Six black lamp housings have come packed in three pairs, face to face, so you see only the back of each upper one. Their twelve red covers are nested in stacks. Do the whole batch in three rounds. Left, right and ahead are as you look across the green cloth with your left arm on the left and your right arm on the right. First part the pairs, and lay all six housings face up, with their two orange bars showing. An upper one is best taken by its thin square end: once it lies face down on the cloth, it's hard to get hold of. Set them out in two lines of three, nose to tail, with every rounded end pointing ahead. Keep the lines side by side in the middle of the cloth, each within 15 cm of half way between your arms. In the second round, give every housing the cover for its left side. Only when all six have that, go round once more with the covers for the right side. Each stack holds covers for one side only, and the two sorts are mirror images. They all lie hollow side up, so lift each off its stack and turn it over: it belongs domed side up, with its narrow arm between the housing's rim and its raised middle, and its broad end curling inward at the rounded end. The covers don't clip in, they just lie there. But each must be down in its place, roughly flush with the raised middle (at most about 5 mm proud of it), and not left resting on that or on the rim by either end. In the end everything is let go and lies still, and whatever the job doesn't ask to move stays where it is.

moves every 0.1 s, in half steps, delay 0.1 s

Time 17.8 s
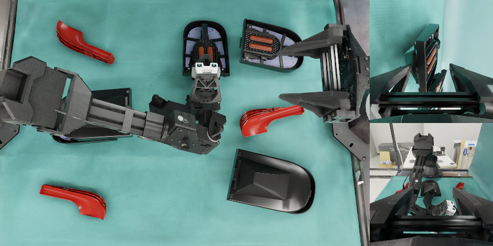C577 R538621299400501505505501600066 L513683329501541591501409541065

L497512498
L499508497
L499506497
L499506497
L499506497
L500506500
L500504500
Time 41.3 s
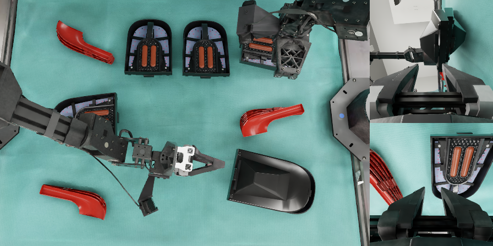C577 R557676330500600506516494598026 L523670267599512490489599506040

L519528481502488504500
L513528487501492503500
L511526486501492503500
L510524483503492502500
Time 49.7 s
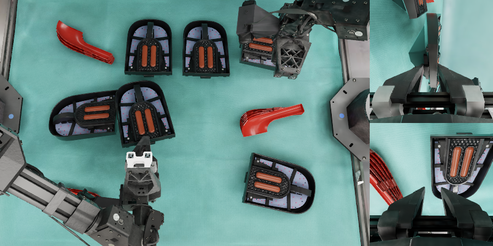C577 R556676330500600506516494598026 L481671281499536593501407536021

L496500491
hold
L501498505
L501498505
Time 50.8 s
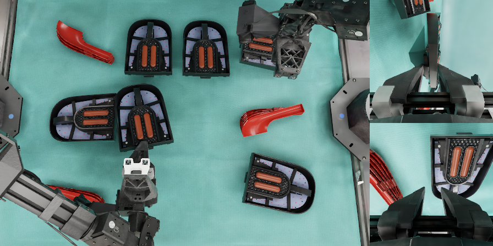C577 R556676330500600506516494598026 L480672280501535594502406535021

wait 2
L498514503500512496490
L498528508499526490490
L496536507497530489490
L497528501497528489490
L498520496496522491490
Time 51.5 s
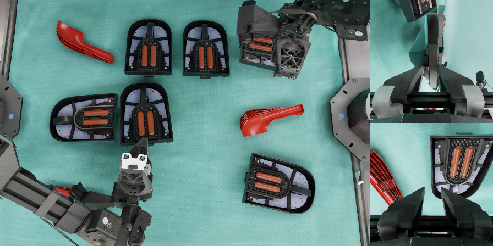C577 R556676330500600506516494598026 L480679283514534593503406534021

L499512495497516493490
L499506495497510493490
L500506493499506495490
L499506490
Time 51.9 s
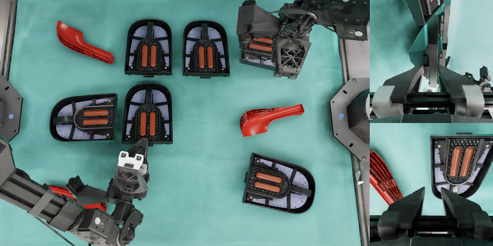C577 R556676330500600506516494598026 L479682284520534592503406534021

L499506490
L498506492
L500508493496502500490
L500510493494502499490
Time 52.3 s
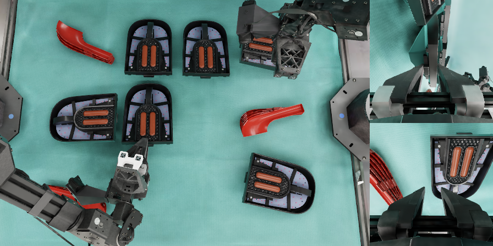C577 R556676330500600506516494598026 L480682284521534592503406534021

L497510493493502500514
L499512495490502501511
L498510496490500501527
L497506498490500501519
L497504501490500501528
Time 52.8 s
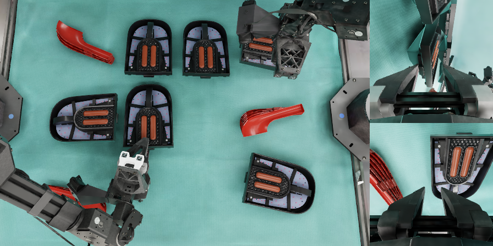C577 R556676330500600506516494598026 L480684283522537590504407538043

L497502501488500500519
L497500501491498499510
L497496501
L496496500
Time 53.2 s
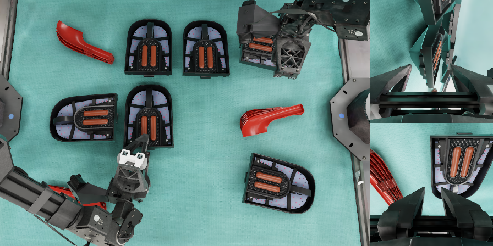C577 R556676330500600506516494598026 L480685283521541589504409541065

L498496499
L498496499
hold
hold
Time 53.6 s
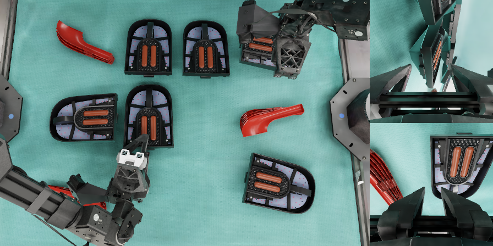C577 R556676330500600506516494598026 L480684283521542588504409542065

hold
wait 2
L497492486
L493486473
L489462449
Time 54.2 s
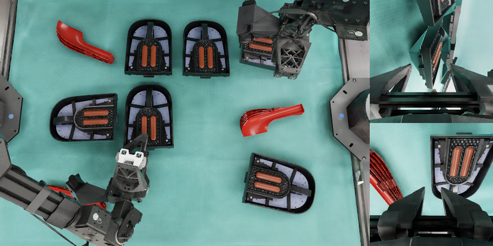C577 R556676330500600506516494598026 L479684283520542589504409542065

L488440427
L489396433498502496500
L490366447495500492500
L484380481481482474500
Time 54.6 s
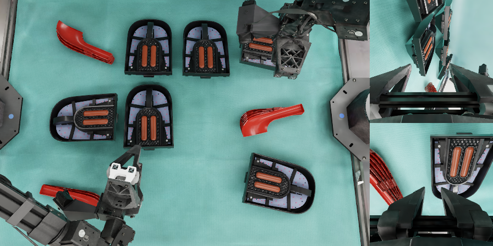C577 R556676330500600506516494598026 L476669273520542588504409542065

L478410505468466457500
L474456519460454447494
L474488531460448447494
L472510534462446451492
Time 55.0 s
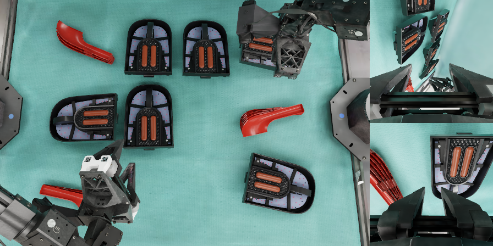C577 R556676330500600506516494598026 L473658275514554583472422556062

L469518532464444452495
L467520527465442453494
L468522522466440456500
L468520518468438457494
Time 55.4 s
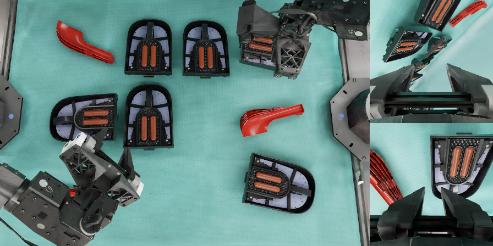C577 R556676330500600506516494598026 L468660280505568573432449553054

L467520515469436458500
L467518512470434461494
L466518510472432462500
L468518506474430463495
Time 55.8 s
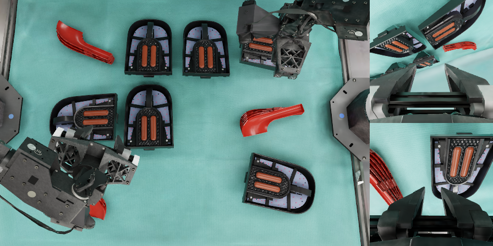C577 R556676330500600506516494598026 L462661284497582557404481522046

L469518505474428466500
L469518500475428468495
L471518498475426468500
L472516497476424471494
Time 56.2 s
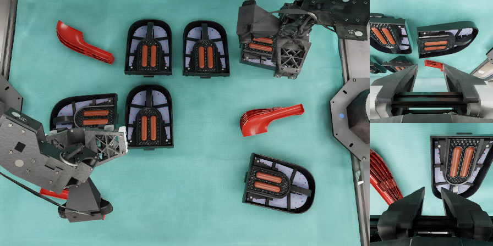C577 R556676330500600506516494598026 L456663286493589544401500484042

L473516495474424473500
L475514494477424477495
L479514492477422477500
L478512489478420479495
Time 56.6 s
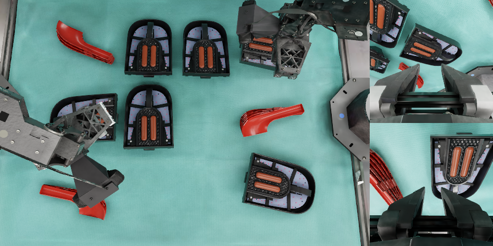C577 R556676330500600506516494598026 L451664287492596527420510440035

L481512489476420481500
L482512487477420484494
L484510488477420484500
L487520487478420486495
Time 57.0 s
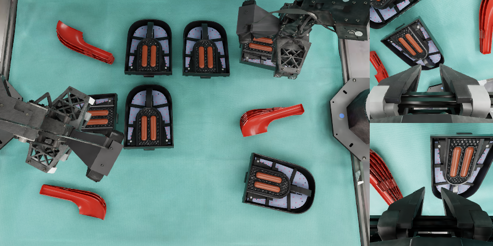C577 R556676330500600506516494598026 L446664286495599511460508409029

L487530487477420488500
L495550490483442494500
L498566492488462497500
L502552492493480500500
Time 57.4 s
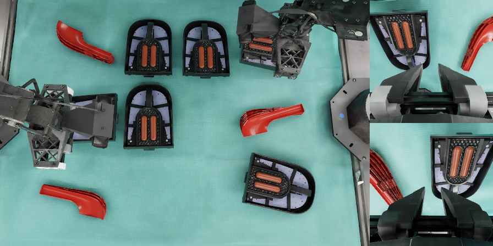C577 R556676330500600506516494598026 L442669285500600498500498400026

L503534495498490503500
L505520496500494504500
L504516498500496504500
L502516497500496504500
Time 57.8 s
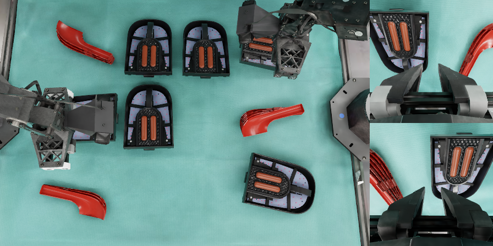C577 R556676330500600506516494598026 L442672285502600496504496400026

L504514498
L504510498
L503506499
L504502498
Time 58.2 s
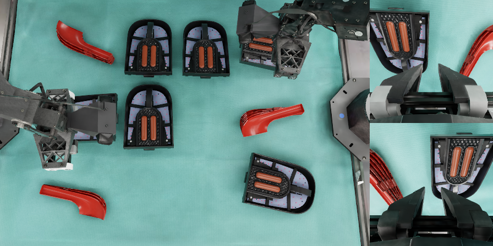C577 R556676330500600506516494598026 L442674285500600496506496400026

hold
hold
L503498499
L503498499
L503498499
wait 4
L496514502500502500500
L494528506503506499500
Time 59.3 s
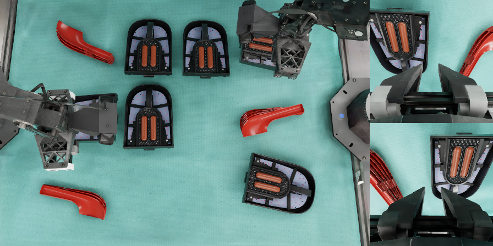C577 R556676330500600506516494598026 L443675285500600496506496400026

L489542507504508500500
L483548508503508502500
L484544507502508504500
L484534507502508504500
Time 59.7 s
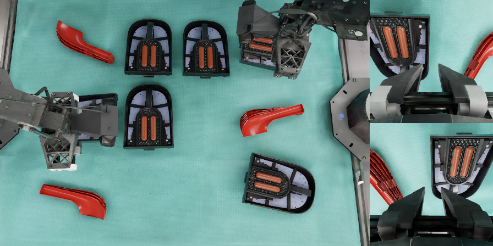C577 R556676330500600506516494598026 L443680285501600497504497400026

L485530505502506504500
L485528505
L488526504
L486524503
